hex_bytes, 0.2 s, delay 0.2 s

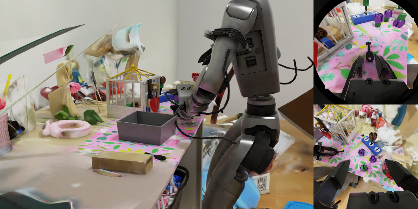R 178 207 1512, -80 60 -8, -9 2 100, 82. L 79 360 1306, -21 41 89, 97 1 22, 25. Camera 368, 0 24 97, 100 0 0

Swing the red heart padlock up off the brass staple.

8008008008008008000007FF7F57FC81A803801FFF
